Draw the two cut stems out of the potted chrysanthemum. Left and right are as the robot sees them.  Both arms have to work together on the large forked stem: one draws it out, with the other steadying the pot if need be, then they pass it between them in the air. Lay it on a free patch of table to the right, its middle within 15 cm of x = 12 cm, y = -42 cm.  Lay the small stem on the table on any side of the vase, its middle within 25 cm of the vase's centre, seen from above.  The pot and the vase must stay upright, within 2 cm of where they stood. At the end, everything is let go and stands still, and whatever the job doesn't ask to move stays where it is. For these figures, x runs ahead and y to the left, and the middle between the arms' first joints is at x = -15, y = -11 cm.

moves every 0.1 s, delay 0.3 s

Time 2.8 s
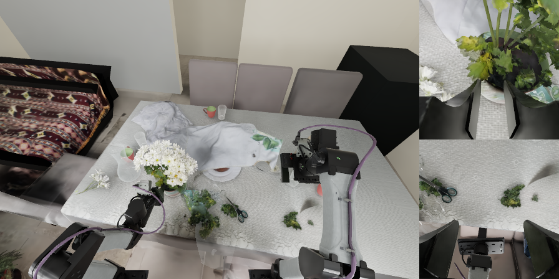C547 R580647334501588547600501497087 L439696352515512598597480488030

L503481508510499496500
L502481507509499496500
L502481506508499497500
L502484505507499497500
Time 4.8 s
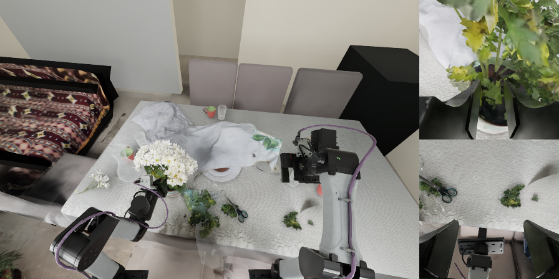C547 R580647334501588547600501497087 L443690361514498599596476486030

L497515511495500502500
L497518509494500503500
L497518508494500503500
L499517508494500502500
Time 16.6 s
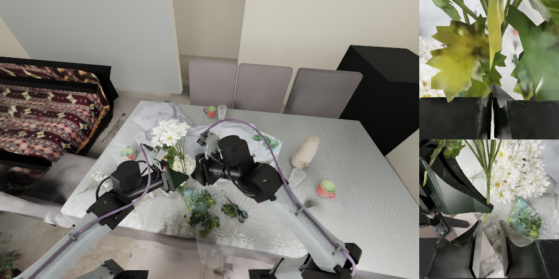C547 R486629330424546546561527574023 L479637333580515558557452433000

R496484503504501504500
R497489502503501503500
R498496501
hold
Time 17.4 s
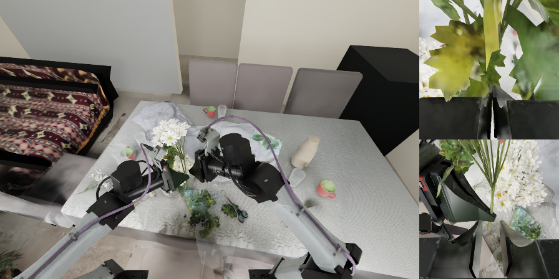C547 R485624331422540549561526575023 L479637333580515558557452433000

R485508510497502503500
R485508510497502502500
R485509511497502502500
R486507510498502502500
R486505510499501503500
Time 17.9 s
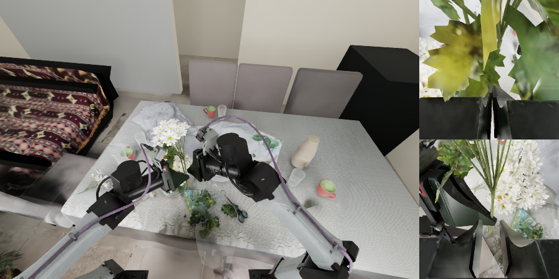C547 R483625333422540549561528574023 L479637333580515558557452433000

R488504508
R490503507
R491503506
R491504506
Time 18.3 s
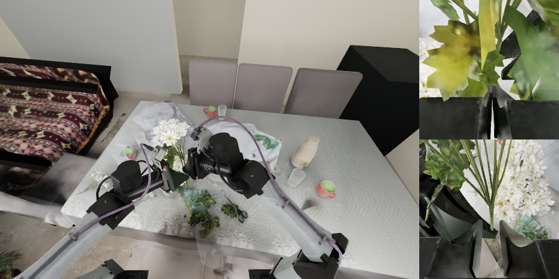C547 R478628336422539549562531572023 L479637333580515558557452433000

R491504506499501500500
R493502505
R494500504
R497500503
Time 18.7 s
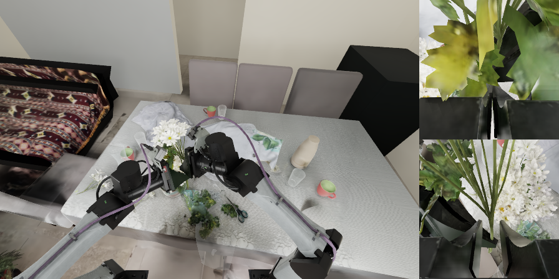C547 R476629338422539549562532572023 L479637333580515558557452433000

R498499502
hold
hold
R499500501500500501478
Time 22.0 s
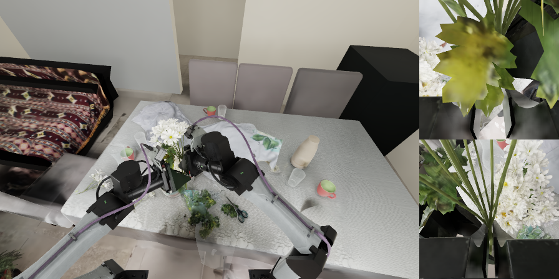C547 R473629338422539550562532572004 L479637333580515558557452434023

R502503501 L463503481502497503500
R516507500500502497497 L456506485502495506500
R531512499499503494497 L455510490502495508500
R532511499499503494497 L467515493499497508500
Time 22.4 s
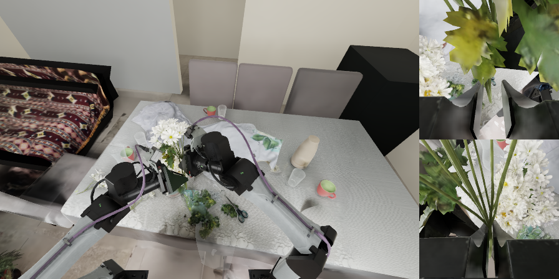C547 R473629338422539550562532572004 L475635330580513559557453433023

R541506497500504493497 L470517496499498508500
R545505493501504492497 L470516497499498509500
R551512490499504489497 L464512500501496509500
R542512491499503490497 L473509497501497507500
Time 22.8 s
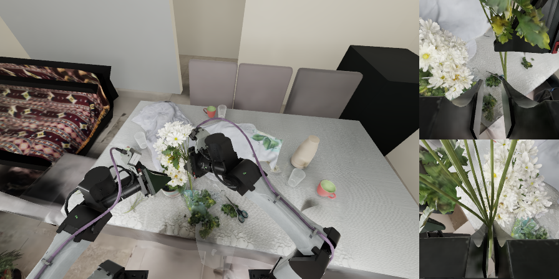C547 R479632340426542552566531569004 L461632329575512565564459434023

R542514492498503489497 L476507496503498506500
R545519492497503488497 L476507497504498506500
R552522492496505487497 L469509501504497507500
R542518490497503489497 L478511499502498506500
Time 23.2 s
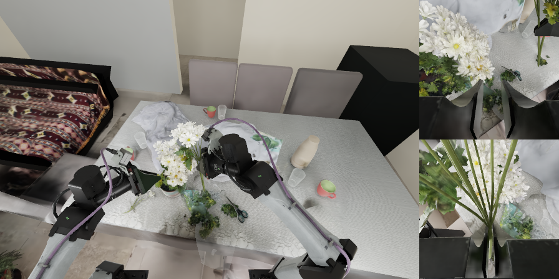C547 R491633339430546555570527566004 L452635331570516569570465438023

R540517488496503490497 L481519500502499505500
R542521489495503490497 L482524501502499505500
R549526490493504490497 L477527504503498505500
R539522488494502492497 L483517504504499504500
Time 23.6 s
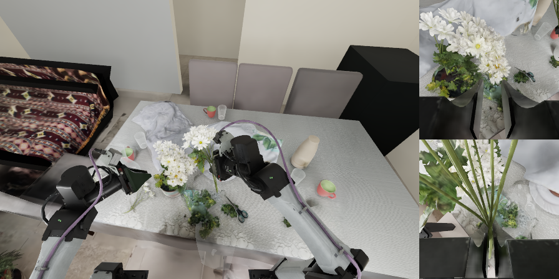C547 R502637339437552558575522562004 L443634333566515574574471439023

R536522486492502493497 L487517505507500503500
R535525485490502494497 L487520506508500503500
R542530486488504493497 L483528509508498503500
R533526485489502494497 L487518506507499503500
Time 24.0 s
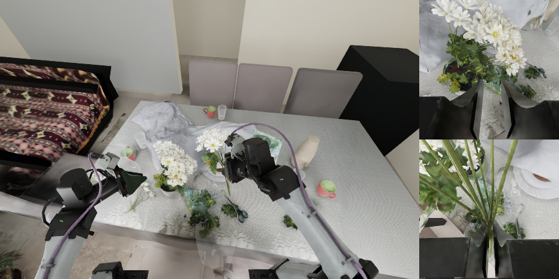C547 R514642339445559559580519556004 L437642336563516576577475441023

R531527483488502496497 L489516507508499503500
R531529482487502497497 L489517508509499503500
R537535482484504497497 L486526510508498503500
R529528482486502497497 L488522509506498503500
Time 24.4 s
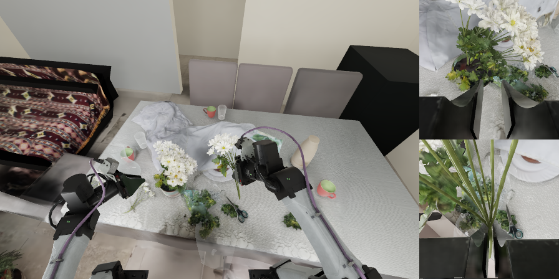C547 R524648339451565558585520549004 L433649338561515578578477442023

R527528481486502498497 L491520510506499503500
R528531481485502499497 L494521511506499503500
R534537481482504499497 L493527512506499502500
R527531481484502499497 L494523510504498502500
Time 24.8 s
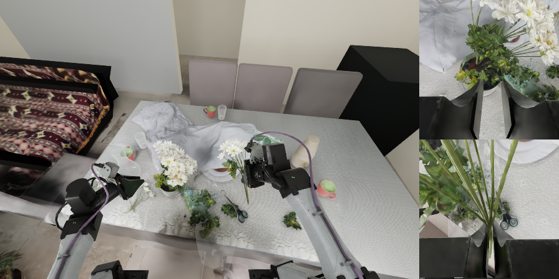C547 R535656338456572554588524541004 L429656341560511579580482442023

R524530481484501499497 L496521510504498502500
R525534481482502499497 L499520511505498502500
R531542481479504499497 L500527513504498502500
R524537480481502500497 L500524511502498501500
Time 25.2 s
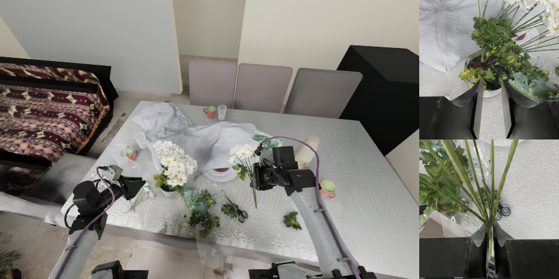C547 R544662338460577550591527532004 L429663344560510580580484442023

R521537479482501500497 L502522512503497501500
R520537479483501501497 L504521513504496501500
R524542480482502501497 L506527515502496501500
R522548481482502501497 L506527516501496501500
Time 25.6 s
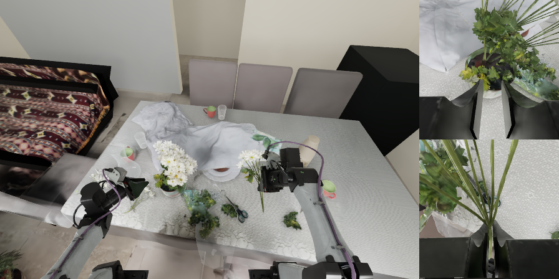C547 R553671337464582544593529522004 L430670347561509579579485441023

R518549482485501501497 L505521518502495501500
R514546484488500502497 L505518517503495501500
R511545489492499502497 L504515516503495500500
R509545492495499502497 L504512516502495500500
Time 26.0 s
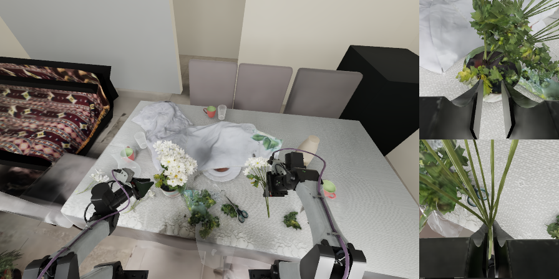C547 R562683335466588534594531513004 L433678351562509578578486440023

R505546493496498502497 L504510515501495500500
R504543494497498502497 L503505513501495500500
R503538495498498502497 L501500513502495499500
R502533495499498502497 L500496513502495499500
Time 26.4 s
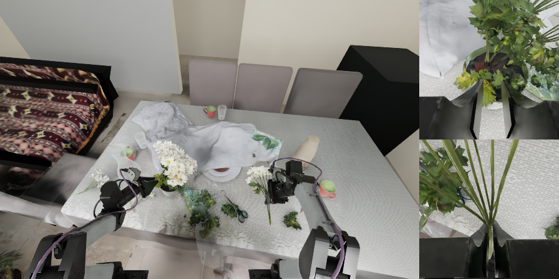C547 R566699332467590529594532509004 L437684356562509578578487439023

R501527494498498502497 L499494513502495499500
R500523493498498503497 L499494511502496499500
R499520492497498503497 L498495509502496499500
R498518490496498503497 L498497508501496499500
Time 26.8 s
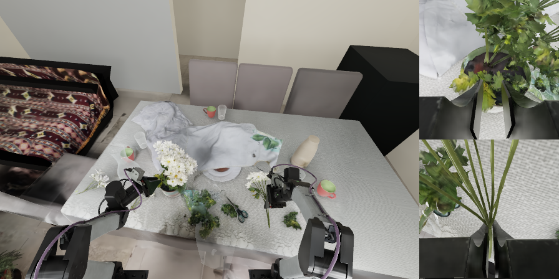C547 R568708333468590529595531510004 L438686358561510578579487440023

R497517489496498503497 L498497507501496499500
R497516488495498503497 L498496508501496499500
R497514486495499503497 L498497507500496499500
R497514486495499503497 L498497507500496499500
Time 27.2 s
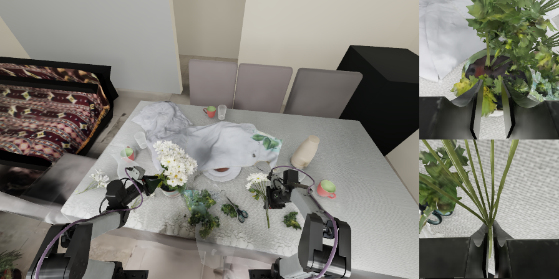C547 R569712334468590531595530511004 L439685359561509579579488440023

R498514485495499504497 L498497506500497499500
R497513485494499504497 L497498506500497499500
R497511486494499504497 L498499505500497499500
R495509485494498503497 L498500503
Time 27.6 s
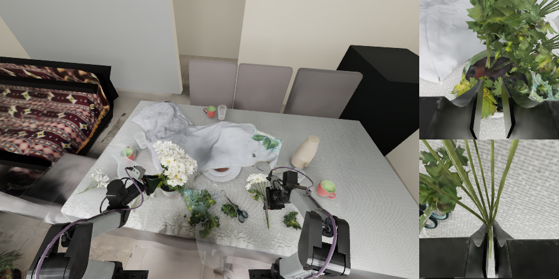C547 R569715334468589532595530511004 L439685359560508579580489441023

R495507485494498503497
R495507484494498503497
R495507484494498503497
R495507485494499503497
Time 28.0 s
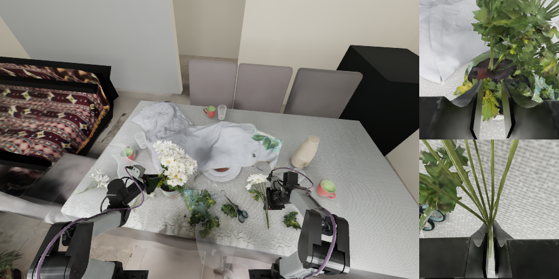C547 R570716335468589532595530511004 L438685361559508581581488443023

R496505487495499503497
R498502491496500502497
R498500493497500501497
R499500495
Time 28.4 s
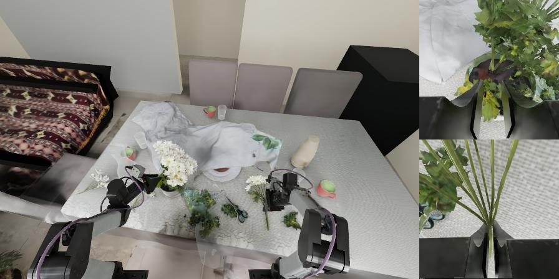C547 R569717333466589530594532512004 L438684361558508581581488443023

R499500497
hold
hold
hold
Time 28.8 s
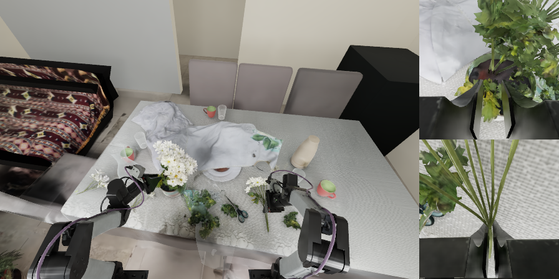C547 R568718331465590527594533511004 L438684361558508581581488443023

hold
hold
R500500501500500500528
R500500501500500500528
R500500501500500500521
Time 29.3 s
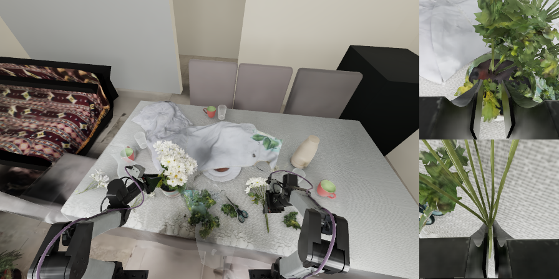C547 R568718331465590527594533511004 L438684361558508581581488443023

hold
hold
hold
hold
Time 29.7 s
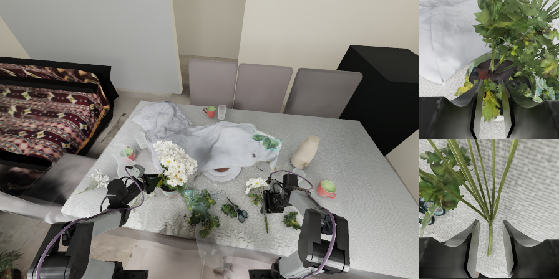C547 R568718331465590527594533511031 L438684361558508581581488443023

R504490498
R507480495
R512467493 L505499508
R517454495503500499500 L510497516
R514457498505499499500 L511497517
R512456494504499499500 L511497519
R512457489 L511499520
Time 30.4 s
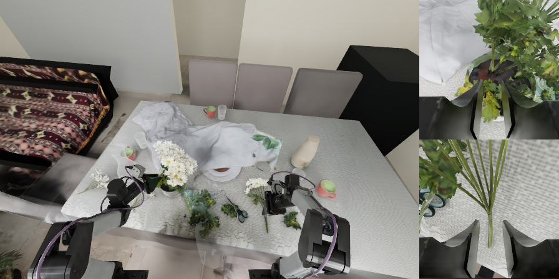C547 R571713328465590524594534509031 L439684362559508581581488442023

R512458490 L511501519
R512456493 L509502516
R509459492 L506505512497498500500
R508462491 L505505510497498500500
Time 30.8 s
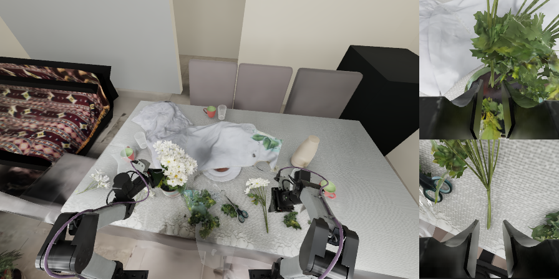C547 R575704327465590526594534509031 L443682368559506580580489441023

R507467492 L504505507497498500500
R505471492 L503506505496499500500
R504474494 L502507504496499500500
R504476495 L502507503496499500500
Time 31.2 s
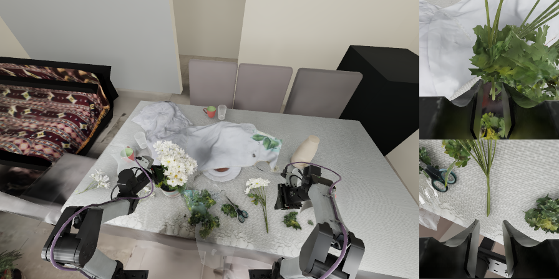C547 R578693326465590526594534509031 L446682372559506581581490442023

R504478496503499499500 L503508502496499500500
R504479497503499499500 L503508502496499500500
R503481497503499499500 L502508502496499500500
R503482498503499499500 L501507501496499500500
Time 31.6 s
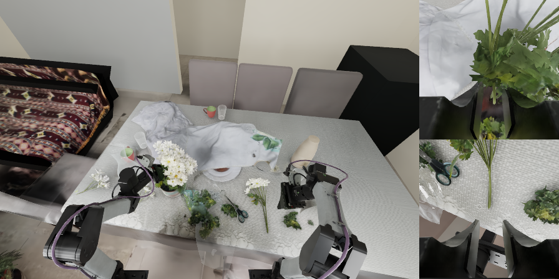C547 R580689325464590525593534509031 L446682373559506581581490442023

R503482498503500499500 L501507501496499500500
R503484498503500499500 L501507500496500500500
R503486499503500499500 L501506500497500499500
R502488499503500499500 L501505500
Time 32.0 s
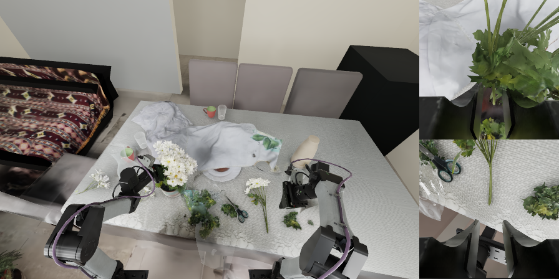C547 R580687325464590525593534510031 L446682373558506581581490442023

R502489500503500499500 L501503500
R502489501504500499500
R502489501504500499500
R502491501503500499500
